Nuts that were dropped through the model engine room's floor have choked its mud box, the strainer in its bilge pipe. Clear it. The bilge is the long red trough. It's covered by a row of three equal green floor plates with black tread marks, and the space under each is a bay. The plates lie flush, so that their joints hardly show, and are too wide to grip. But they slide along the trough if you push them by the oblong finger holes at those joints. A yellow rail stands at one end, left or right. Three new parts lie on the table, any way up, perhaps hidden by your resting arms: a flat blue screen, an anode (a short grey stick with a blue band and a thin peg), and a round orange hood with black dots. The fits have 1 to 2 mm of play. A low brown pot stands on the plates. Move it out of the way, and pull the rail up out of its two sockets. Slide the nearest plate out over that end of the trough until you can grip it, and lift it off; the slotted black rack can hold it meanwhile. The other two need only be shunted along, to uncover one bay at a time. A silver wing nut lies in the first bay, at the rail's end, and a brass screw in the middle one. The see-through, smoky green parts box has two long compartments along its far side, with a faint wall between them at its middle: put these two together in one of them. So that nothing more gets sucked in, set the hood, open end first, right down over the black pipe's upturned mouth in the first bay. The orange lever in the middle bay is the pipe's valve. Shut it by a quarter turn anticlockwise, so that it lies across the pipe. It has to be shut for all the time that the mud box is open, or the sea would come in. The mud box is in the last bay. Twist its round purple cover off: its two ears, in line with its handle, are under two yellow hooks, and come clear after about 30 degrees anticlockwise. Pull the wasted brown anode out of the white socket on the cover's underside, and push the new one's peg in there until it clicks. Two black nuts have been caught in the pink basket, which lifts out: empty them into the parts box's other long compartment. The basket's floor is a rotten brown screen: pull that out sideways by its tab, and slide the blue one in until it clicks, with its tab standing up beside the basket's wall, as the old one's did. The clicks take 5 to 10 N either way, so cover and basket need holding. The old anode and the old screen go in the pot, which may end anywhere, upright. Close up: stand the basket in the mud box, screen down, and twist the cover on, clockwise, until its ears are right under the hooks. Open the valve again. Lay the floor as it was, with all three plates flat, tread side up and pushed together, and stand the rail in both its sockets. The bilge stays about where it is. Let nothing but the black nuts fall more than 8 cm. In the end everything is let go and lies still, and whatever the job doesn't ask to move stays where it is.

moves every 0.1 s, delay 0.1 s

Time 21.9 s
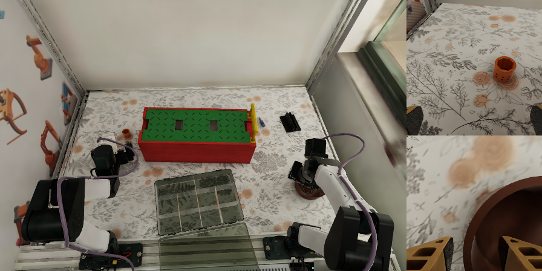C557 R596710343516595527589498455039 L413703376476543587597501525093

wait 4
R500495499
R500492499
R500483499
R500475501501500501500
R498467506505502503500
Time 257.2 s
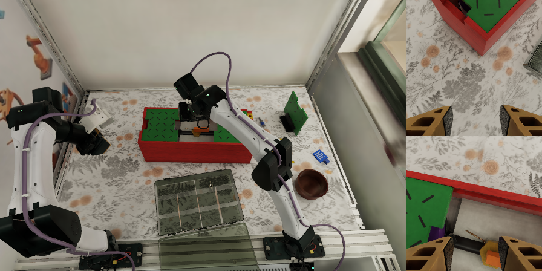C557 R490674393479584549597511523039 L424659353536587534568500427041

R492505500500482499479
R491506500500477498488
R492505501501474498500
R491503500501471498500
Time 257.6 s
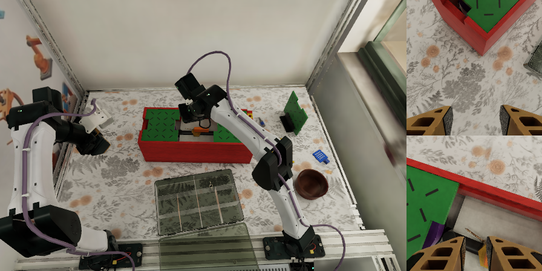C557 R489675393474585546592508538018 L424659353536587534568500427041

R490503500501469498500
R488504499501468498500
R487504499501468498500
R489506497500471498500
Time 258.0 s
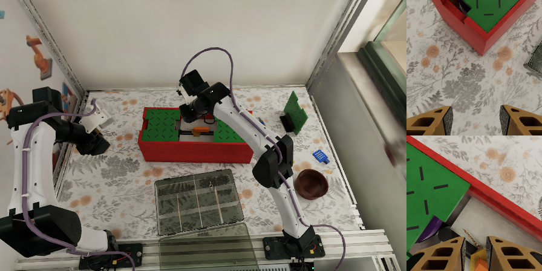C557 R488676394467585541582504558018 L424659353536587534568500427041

R491509494498474498500
R494514492496480497500
R496517492494486498500
R497516492494490498500
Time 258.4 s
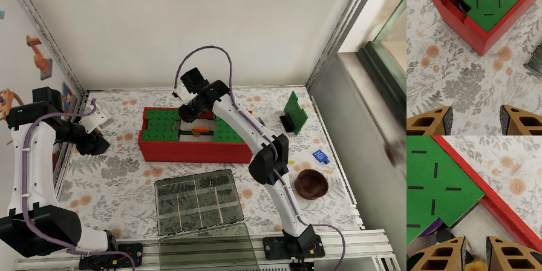C557 R485678395462586535568501573018 L424659353536587534568500427041

R498514493494493499500
R499511494495495500500
R499509494495496501500
R499511495495496501500
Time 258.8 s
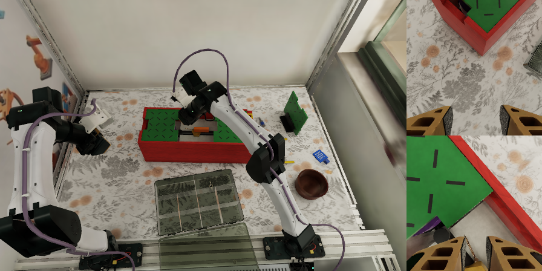C557 R485682395462587531565501576018 L424659353536587534568500427041

R499513495494497500500
R499515495494497500500
R498514495494497500500
R499508494495497501500
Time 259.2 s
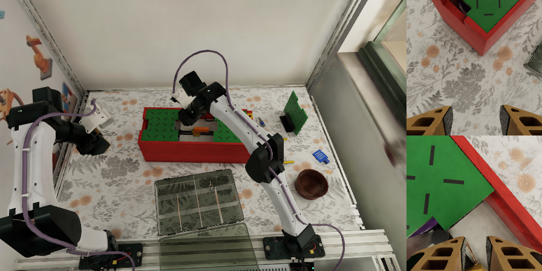C557 R485684395463588530565501576018 L424659353536587534568500427041

R499504494496497501500
R499502494496497501500
R499502494496497501500
R499502494496497502500
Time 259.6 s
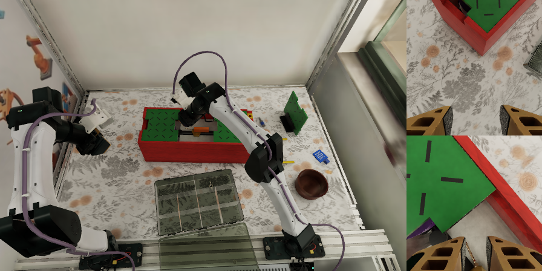C557 R485685395463588530565501576018 L424659353536587534568500427041

R499503494496497501500
R499503494496497501500
R499503494496497501500
R499503494496497501500
R499503494496497501500
R499503495497497501500
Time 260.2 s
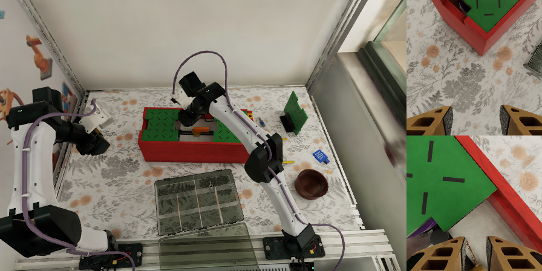C557 R484685394463589528564502577018 L424659353536587534568500427041

R500502496497498501500
R500501498
hold
hold
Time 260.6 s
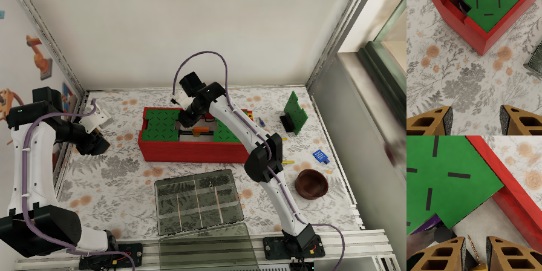C557 R484685394462589526563504578018 L424659353536587534568500427041

hold
hold
hold
hold
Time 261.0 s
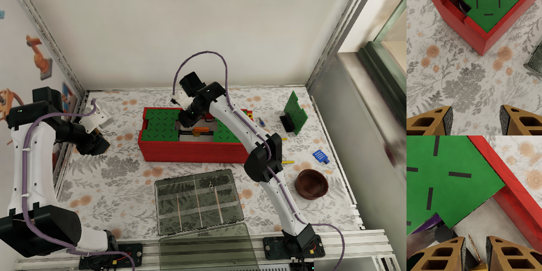C557 R484685393462589525563505578018 L424659353536587534568500427041

R500502500
R500503500
R500506500
R500509500499500499500
R500513501499500499500
R498512502499500499500
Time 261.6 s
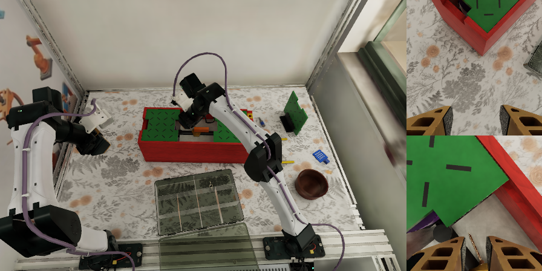C557 R485687393463590524563506578018 L424659353536587534568500427041

R498512502
R498514503
R498511503499500499500
R499507502
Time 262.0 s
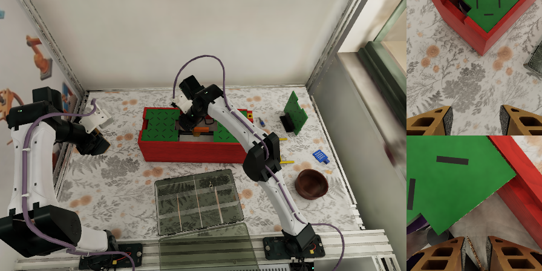C557 R485690393464591522563506578018 L424659353536587534568500427041

R499509502
R500510501499500499500
R499508501
R499506502
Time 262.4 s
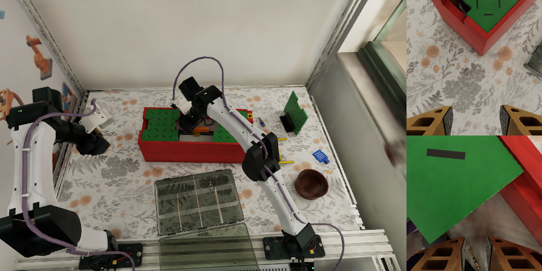C557 R485693393465591521563506578018 L424659353536587534568500427041

R499504502
R499504502
R499504502
R499504502
R499504502
R499504502
R499504502
R499504502
R499504502
R499504502
R499504502
R499504502
R499504502
R499504502
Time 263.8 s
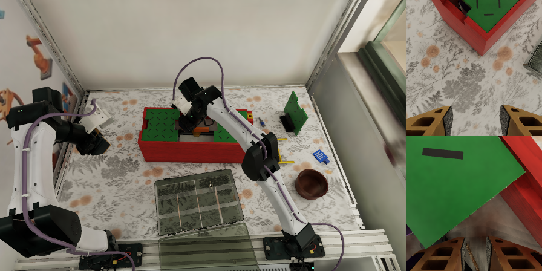C557 R485693393465591521563507578018 L424659353536587534568500427041

R499504501
R499504501
R499504501
R499504501
R499504501
R499504501
R499504501
R499504501
R499504501
R500504501
R500504500
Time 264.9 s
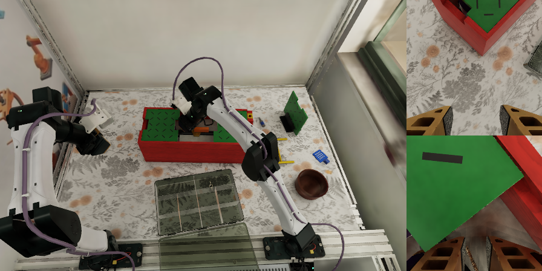C557 R484693394464591521563506578018 L424659353536587534568500427041

R501504499
R501504499
R502504499
R502504499499500498500
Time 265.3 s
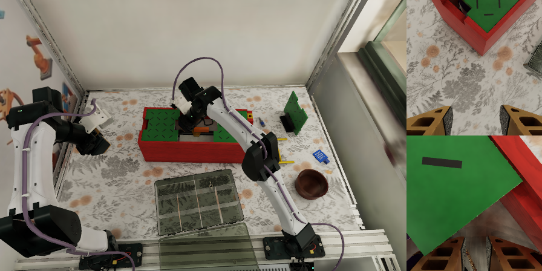C557 R484693394464591522563506578018 L424659353536587534568500427041

R502504499500501497494
R503504500500500497494
R503504500500501496495
R504504500501501496500
R504504501501501495500
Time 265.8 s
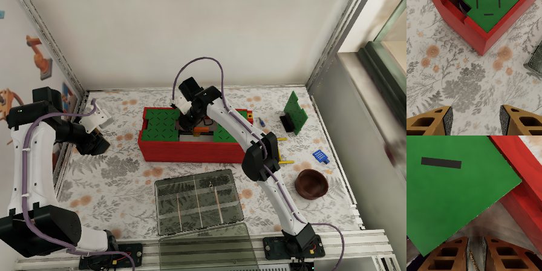C557 R484693394464591522563506578011 L424659353536587534568500427041

R505504500501501495500
R505504501501501495500
R506503501501501494500
R506503501501501494500
R506503500501501495500
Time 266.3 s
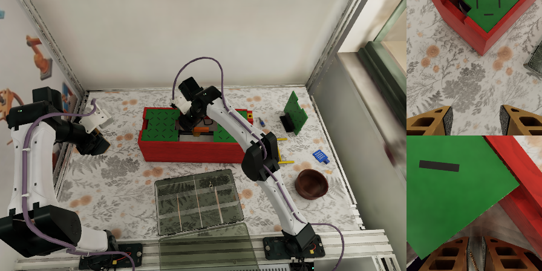C557 R484693395465591523563505578011 L424659353536587534568500427041

R506504498500501495500
R506504498500501495500
R506504498500501495500
R506504498500501495500
R506504498500501495500
R507504498500501495500
R507503498500501495500
R507503498500501495500
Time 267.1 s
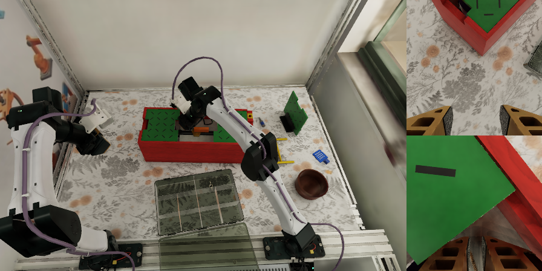C557 R484693395465591524563504578011 L424659353536587534568500427041

R507503498500501495500
R507503498500501496500
R507503498499501496500
R507503498499501496500
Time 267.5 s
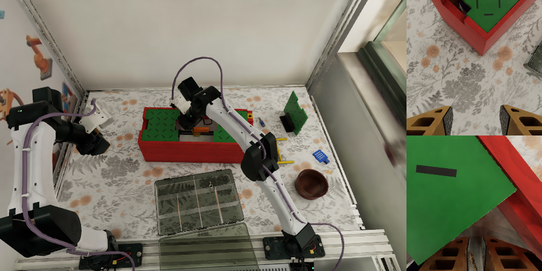C557 R484693395465591524562503578011 L424659353536587534568500427041

R507503498499501496500
R506503498499501496500
R506503498499501496500
R504503498499501497500
R503503497
R503502497
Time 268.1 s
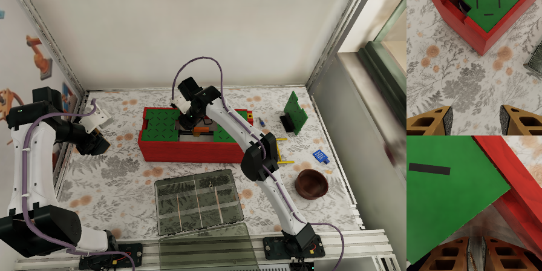C557 R485693396467591525563502578011 L424659353536587534568500427041

R503502498
R503503498
R503503497
R503502497
R503503497
R503503497
R503503497
R503502497
R503501497
R502498497
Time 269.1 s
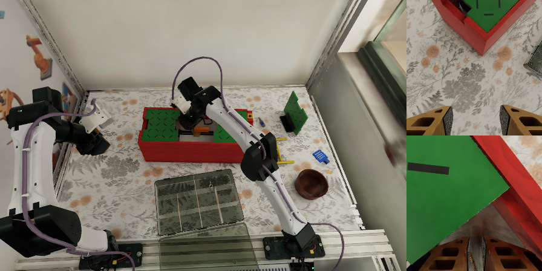C557 R485693396467591525563502578011 L424659353536587534568500427041

R502496496499501499500
R503495496
R504494495498502499500
R505494494497503499500
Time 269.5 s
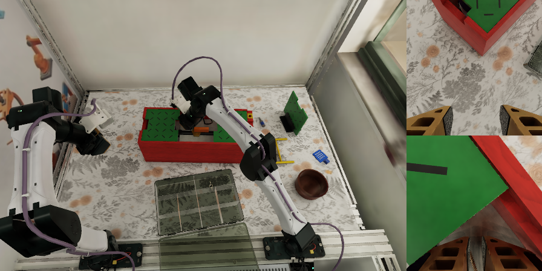C557 R485693396468591525563502577011 L424659353536587534568500427041

R504493495497503499500
R503494495498503500500
R501495496498503501500
R500495496498503501500
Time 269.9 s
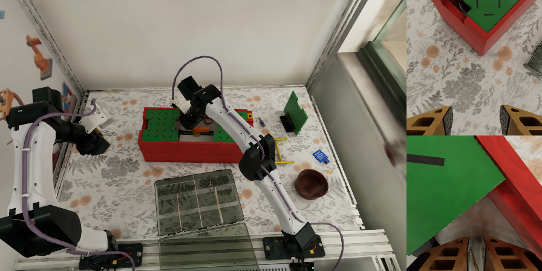C557 R486693395470592524564501577011 L424659353536587534568500427041

R500494496499503501500
R500493496499503502500
R500494497499502502500
R500494497499502502500
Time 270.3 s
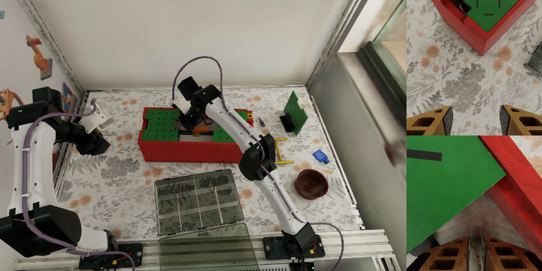C557 R486693395470593524564501577011 L424659353536587534568500427041

R500494497499502502500
R499494497499502502500
R499494497499502502500
R499494497499502502500
R499494497499502502500
R499494497499502502500
R500494497499502502500
R500494497
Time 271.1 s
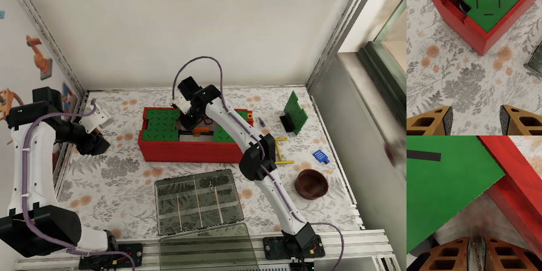C557 R486693395470592524565501576011 L424659353536587534568500427041

R500494497
R500494497
R500494497
R500494497
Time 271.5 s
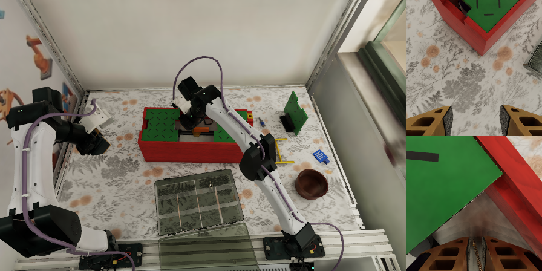C557 R486693395470592524566502576011 L424659353536587534568500427041

R500492496
R501489495
R501489495
R501490496
R500492497
R500494498
R500494498
R500494498
R500494497
R500494497
R500494497
R500494497
R500494498
R500494498
R500494498
R500494498
R500494498
R500494498
R500494497
R500494497
R500494497
R500496498
R500499498499500500500
R500501498
R500504497498500499500
R500504497
R500504497
R499503498
R499503498
R499503498
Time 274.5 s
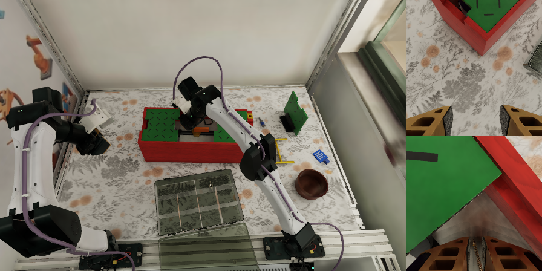C557 R486693395470592524566502575011 L424659353536587534568500427041

R499503499
R499503499
R499503499
R499503499
R499503499
R499503499
R499503499
R499503499
R499503499
R499503499
R499503499
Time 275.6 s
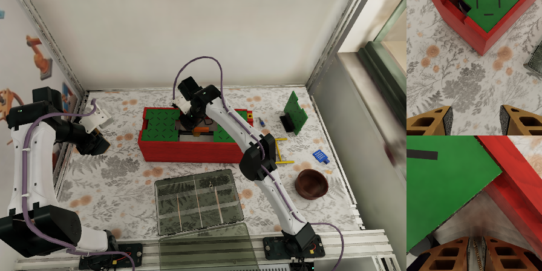C557 R486693395470593523566502575011 L424659353536587534568500427041

R499503499
R499503499
R499503499
R500503500
R500503500
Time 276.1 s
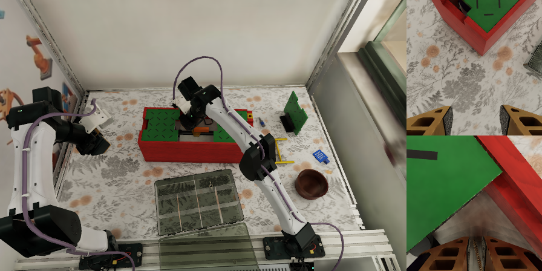C557 R486693395470593523566502575011 L424659353536587534568500427041

R501503501
R502503502
R503503503
R502503503500499499500
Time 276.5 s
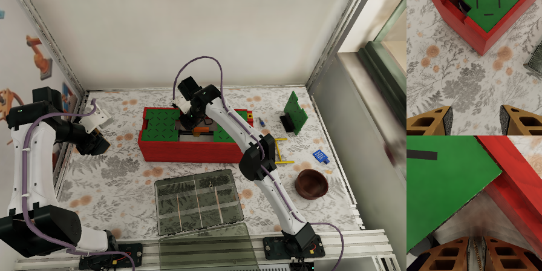C557 R486693395470593523566502575011 L424659353536587534568500427041

R502504503
R503504503
R503504502
R502504502
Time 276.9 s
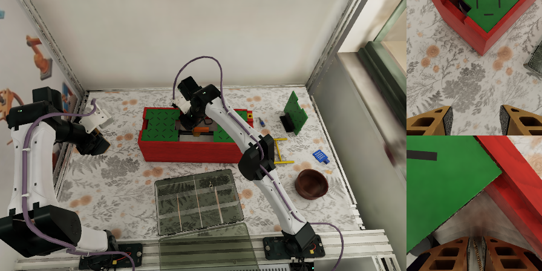C557 R486693395471593523566502575011 L424659353536587534568500427041

R502504502
R502504503
R502504503
R502504502
R503504502
R503504502
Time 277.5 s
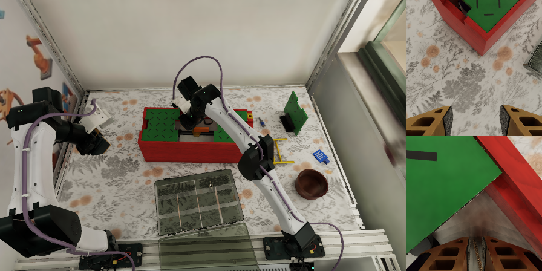C557 R486693395471593523566502575011 L424659353536587534568500427041

R503504502
R503504502
R503504502
R503504502
R503504502
R503504502
R503504502
R503504502
R503504502
R503504502
R503504502
R503504502501499499489
R503504502501499499489
R500504500
R500504499
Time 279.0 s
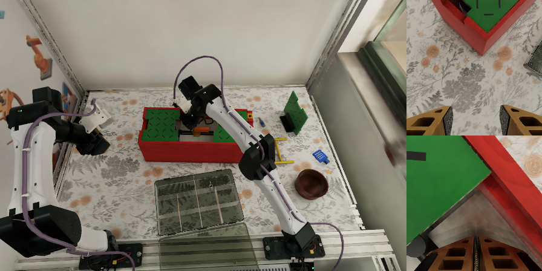C557 R487693396471593524566502575002 L424659353536587534568500427041

R500504499
R500504499
R500504499
R500504499
R500504499
R500504499
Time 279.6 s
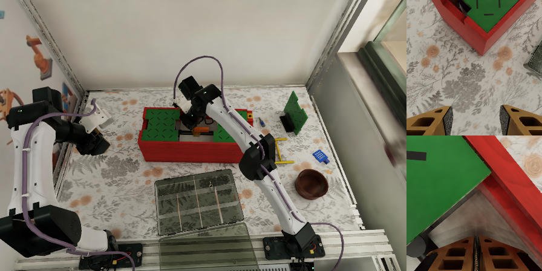C557 R487693396471593524566501575002 L424659353536587534568500427041

R500504499
R500504499
R500504499
R500504499
R500504499
R500504499
R500504499
R500503499
R500501499
R500496499500499500498
R500492499501499501498
R500486500503499501498
R500480500504499502498
R500476499504499502498
R500472499505499503498
R500471499505499503498
R500469499505499504498
R500469499505499504498
R500469499505499503498
R500469499505499503498
R500469499506499503498
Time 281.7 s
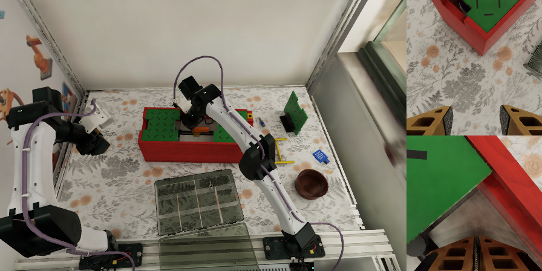C557 R487692395471593524566501575002 L424659353536587534568500427041

R500473499505499503498
R500474499505499503498
R500471499505499503498
R500471499505499503498
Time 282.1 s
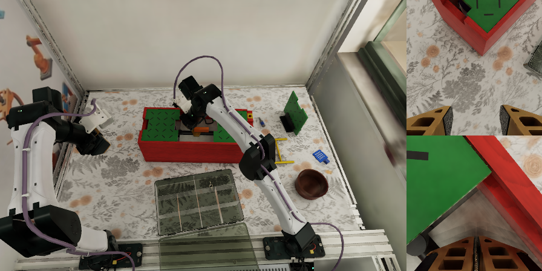C557 R487693395471593524566501575002 L424659353536587534568500427041

R500470499505499503498
R500470499505499504498
R500470499505499504498
R500470499505499503498
R500470499505499503498
R500469499505499503498
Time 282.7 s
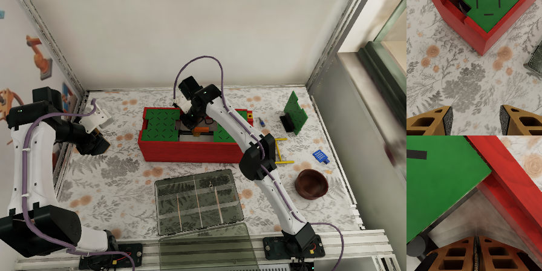C557 R487693395471593524566501575002 L424659353536587534568500427041

R499470500506499504498
R500500500500500500498
R500500500
R500497500
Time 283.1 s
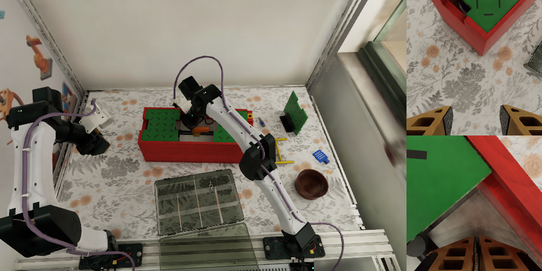C557 R487693395471593524566501575002 L424659353536587534568500427041

R500496500
R500496500
R500496500
R499493500502500501508
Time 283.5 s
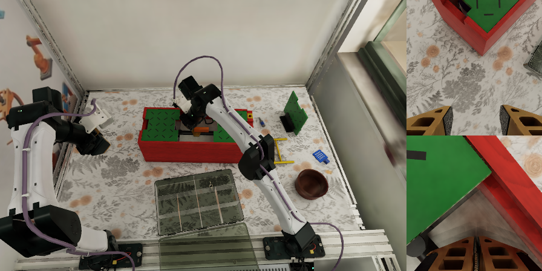C557 R487693395471593523566501575002 L424659353536587534568500427041

R500491500
R500488500502500502500
R500484500503500502500
R500482499503500502500
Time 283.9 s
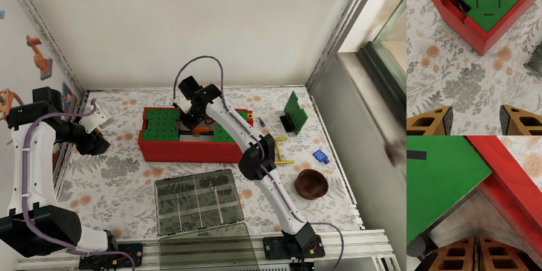C557 R487693395471593524566501575002 L424659353536587534568500427041

R500480499504500503500
R500480499504500503500
R500480499503500503500
R499479500503500502500
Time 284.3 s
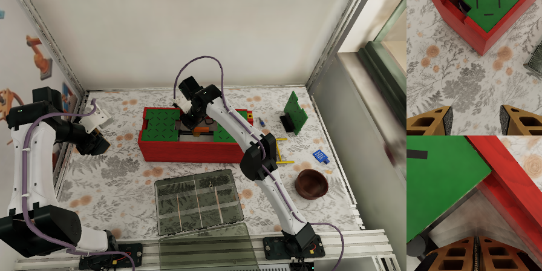C557 R487693395471592524566501575002 L424659353536587534568500427041

R500480499503500502500
R500480500503500502500
R500486499
R500486499
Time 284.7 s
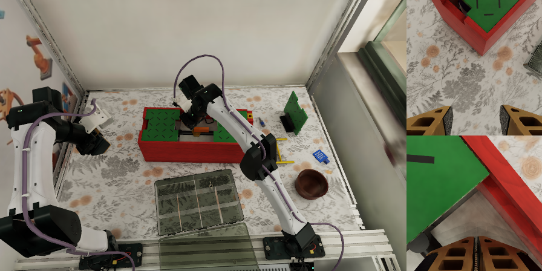C557 R487692395470592525566501575002 L424659353536587534568500427041

R500485500502500502500
R500485500502500502500
R499486500502500502500
R499485501503500502500
R500485501503500502500
R500485500503500502500
R500486499
R500485500
R500480499503500502500
R500480499503500502500
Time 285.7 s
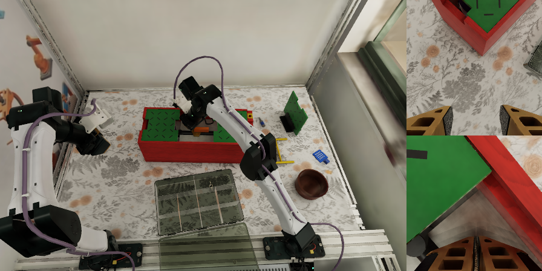C557 R487693395471592524566501575002 L424659353536587534568500427041

R500480499503500502500
R500480500503500502500
R500479500503500502500
R499479500503500502500
R499481500503500502500
R500485500502500502500
R500489500
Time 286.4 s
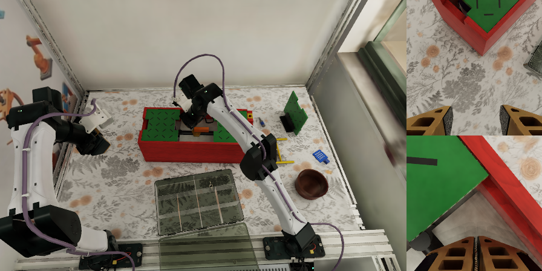C557 R487691395470592525566501575002 L424659353536587534568500427041

R500489499
R500489500
R500489500
R500489500
R500489500
R500489500
R500489500
R500489500
R500489500
R500489500
R500489500
R500489500
R500489500
R500489500
R500489500
R500489500
R500489500
R500489500
R500489500
R500489500
R500489500
R500489500
R500489500
R500491500
R500491500
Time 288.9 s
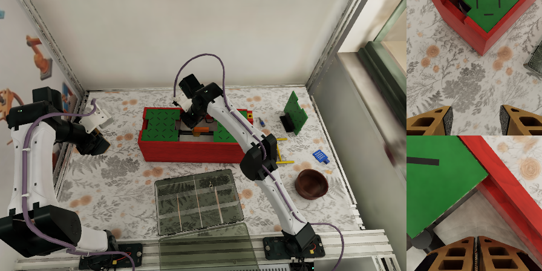C557 R487690395470592525566501575002 L424659353536587534568500427041

R500491500
R500491500
R500491500
R500491500
R500491500
R500491500
R500491500
R500491500
R500491500
R500491500
R500491500
R500492500
R500491500
R500491500
R500492500
R500491500
R500491500
R500492500
R500491500
R500491500
R500492500
R500491500
R500491500
R500491500
R500488500502500501500
R500485500503500502500
R500475499505500503500
R501466499506500504500
R501458499508500506500
R500449499509500507500
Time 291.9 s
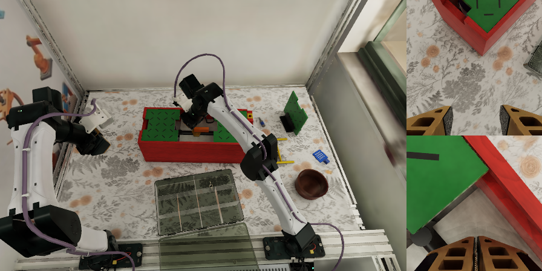C557 R488690395471592525566501575002 L424659353536587534568500427041

R500446499510500507500
R498446502511500508500
R499453501509500507500
R499458501509500506500
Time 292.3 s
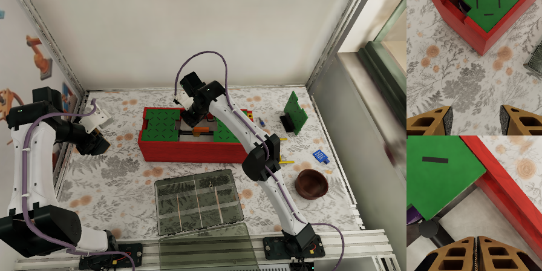C557 R488686394469591526566500575002 L424659353536587534568500427041

R499461501508500506500
R499462501508500506500
R499464501507500506500
R499466501507500505500
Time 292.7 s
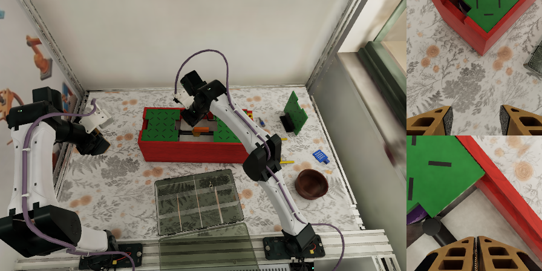C557 R488684394468591528566500575002 L424659353536587534568500427041

R499467502507500505500
R499467502507500505500
R498467502507500505500
R498467502507500505500
R499467502507500505500
R499470501507500505500
